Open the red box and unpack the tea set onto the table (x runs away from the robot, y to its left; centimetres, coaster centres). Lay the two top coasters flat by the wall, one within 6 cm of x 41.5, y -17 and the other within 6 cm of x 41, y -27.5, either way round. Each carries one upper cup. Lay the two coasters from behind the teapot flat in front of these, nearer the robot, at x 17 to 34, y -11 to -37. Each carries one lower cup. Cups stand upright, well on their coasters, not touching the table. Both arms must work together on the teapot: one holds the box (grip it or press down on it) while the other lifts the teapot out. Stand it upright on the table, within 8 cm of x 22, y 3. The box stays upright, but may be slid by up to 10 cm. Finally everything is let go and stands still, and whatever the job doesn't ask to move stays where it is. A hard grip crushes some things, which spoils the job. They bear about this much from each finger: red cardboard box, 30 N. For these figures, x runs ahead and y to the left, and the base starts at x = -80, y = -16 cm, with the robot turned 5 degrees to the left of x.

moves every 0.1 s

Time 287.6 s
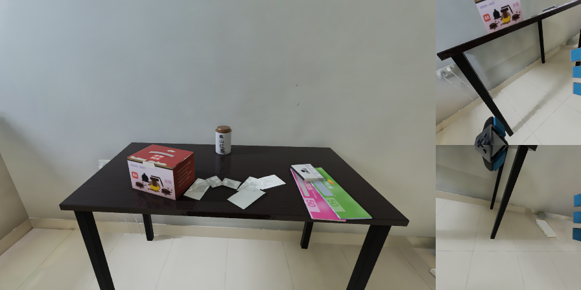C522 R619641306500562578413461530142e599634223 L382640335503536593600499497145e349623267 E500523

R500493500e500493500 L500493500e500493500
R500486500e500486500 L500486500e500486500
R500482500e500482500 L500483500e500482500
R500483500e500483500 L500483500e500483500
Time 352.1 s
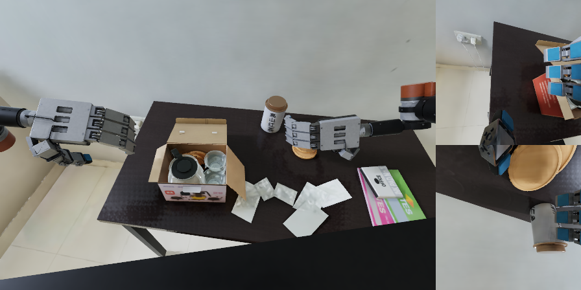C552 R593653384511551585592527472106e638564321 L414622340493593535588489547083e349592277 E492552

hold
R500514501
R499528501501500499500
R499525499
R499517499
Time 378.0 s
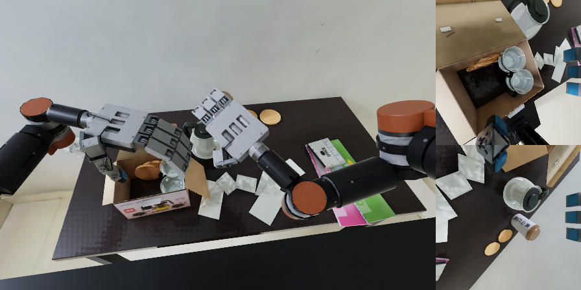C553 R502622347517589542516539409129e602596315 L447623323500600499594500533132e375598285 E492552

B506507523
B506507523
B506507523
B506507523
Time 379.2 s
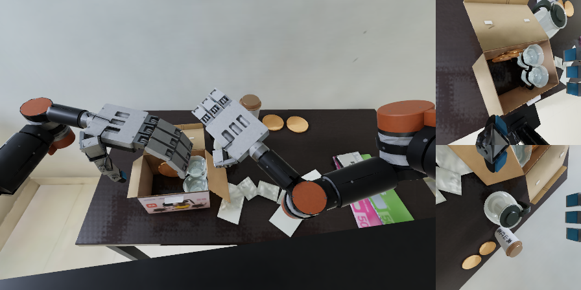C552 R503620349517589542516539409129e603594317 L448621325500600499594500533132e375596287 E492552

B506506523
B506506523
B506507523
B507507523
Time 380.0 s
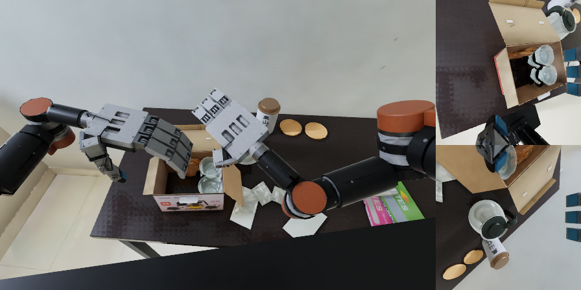C553 R503620346516589542517539410129e603594315 L448621322500600499594500534132e376596283 E492552

B506507523
B506507523
B506506524
B506506524
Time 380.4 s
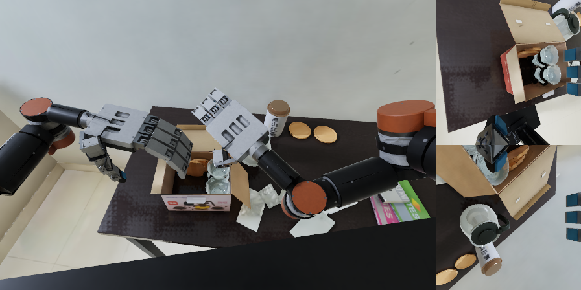C552 R503621348517589542515539409129e603595316 L448622325500600499595500533132e375596287 E492552

B506506524
B507507524
B507507523
B507507523
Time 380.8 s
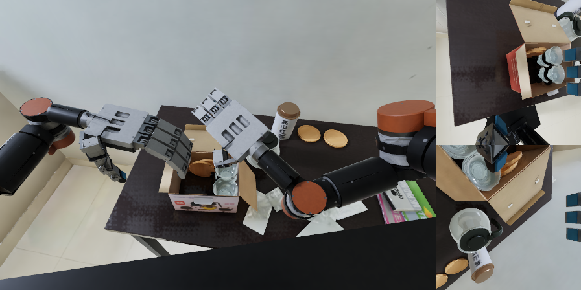C552 R501620347517589542515539409129e600594314 L445621325500600499595500532132e372595287 E492552

B507507523
B506506523
B506506523
B506506524
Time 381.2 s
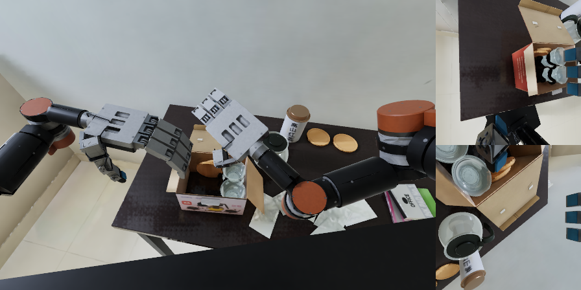C552 R503620347516589542516539410129e603594316 L448621323500600499594500534132e376595284 E492552

B506507523
B507507523
B507507523
B507507524
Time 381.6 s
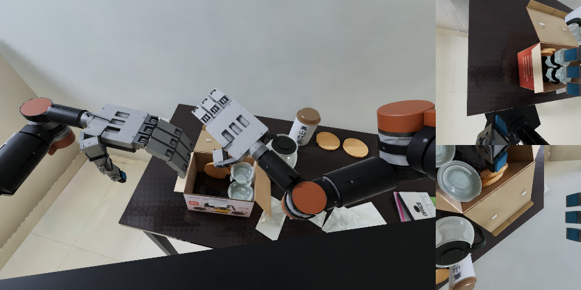C553 R503619345516589542517539410129e604593314 L448619321500600499594500534132e377594282 E492552

B506506524
B505505518
B504503512
B503502507
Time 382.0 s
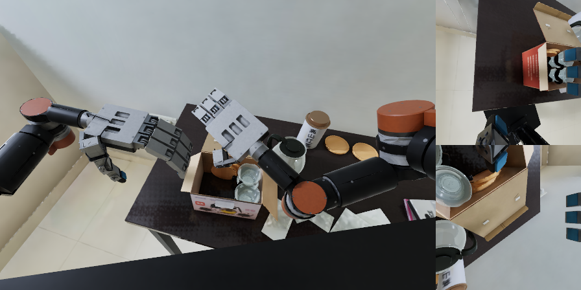C552 R504618346516589542516539410129e604592314 L449619322500600499594500534132e377593283 E492552

hold
hold
hold
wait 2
R499511501501499500500 L505508498
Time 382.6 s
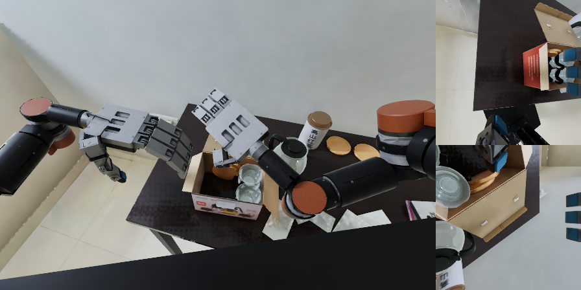C552 R504619346516589542516540410129e604592314 L450619322500600499594500534132e377594283 E492552

R497521502 L510516496500499499500
R499526501 L511520496
R500528500 L510521496
R500529501 L506521497
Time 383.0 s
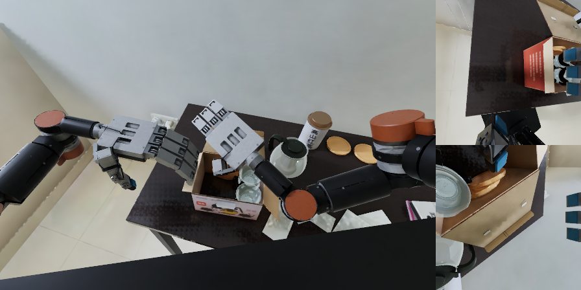C552 R504630346516589543517540410130e604597311 L454628321501600499594499534132e380598281 E492552

R500528501 L502523498
R501528500 L501516499
R501528500 L500508499
R500528501 L500506500
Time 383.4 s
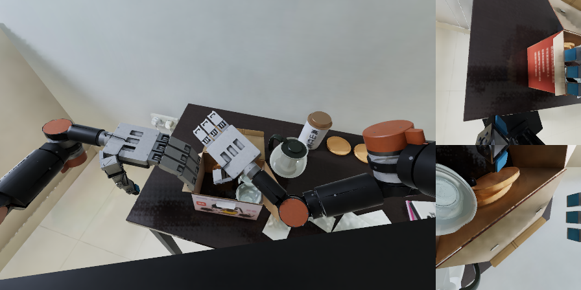C552 R504642347516589543517540410130e604601308 L454634320501600499594499534132e381599281 E492552

R500528501 L500505500
R501516500 L500503500
R501504500
hold
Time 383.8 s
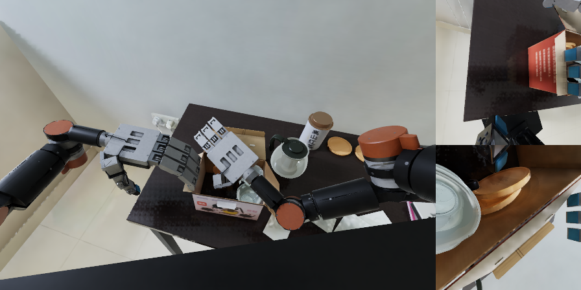C552 R504648347516589543517540410130e603603307 L454634320502600499594499534133e381599281 E492552

hold
hold
hold
hold
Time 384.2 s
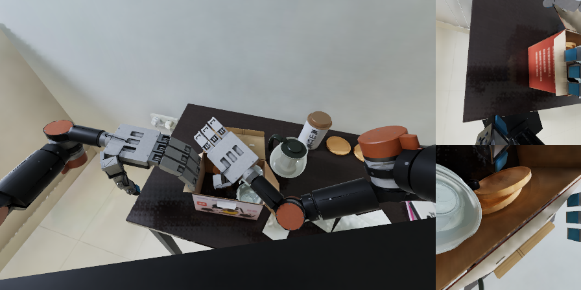C552 R504648347516589543517540410130e603603307 L454635320501600498594499534134e381599281 E492552

hold
hold
hold
R500501503
R500501507500499500500
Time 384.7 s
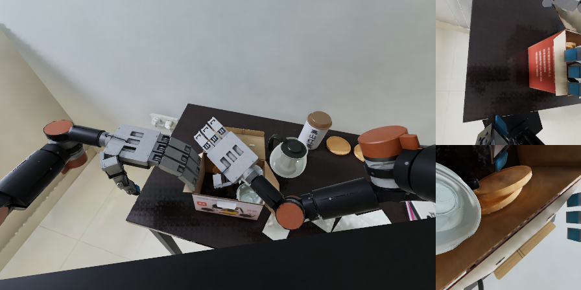C552 R504648348516589543517540410130e603603307 L454635320501600499594499534134e381599281 E492552

R501501509
R501501510
R501499508
R501497507500499500500
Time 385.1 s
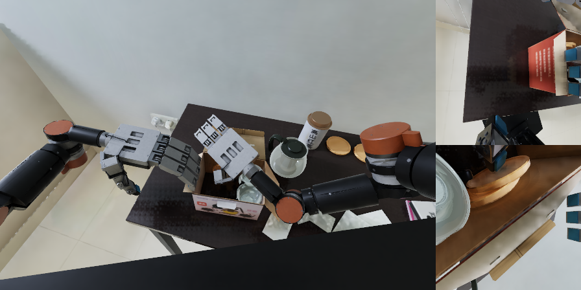C552 R504648351515589543518540410131e603601308 L454635320501600499594499534135e381599281 E492552

R500492505
R501488503
R501488501
R500488501
